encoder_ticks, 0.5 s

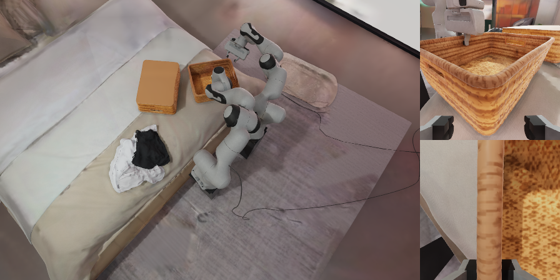R joints -97 -49 -130 -103 -48 128 -35, -392 259 561, 0 0 -100, -82 57 0, 17. L joints 108 81 56 -55 -9 75 -81, -531 591 560, 7 -89 -46, -99 -10 4, 63. Camera 184 -469 2010, -24 26 -94, 74 67 0
946,1493,573,874,1506,3503,1653,17,3278,2966,2689,1428,1948,2904,1131,63

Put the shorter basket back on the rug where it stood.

911,1514,587,829,1487,3574,1669,0,3278,2965,2689,1427,1946,2904,1131,65
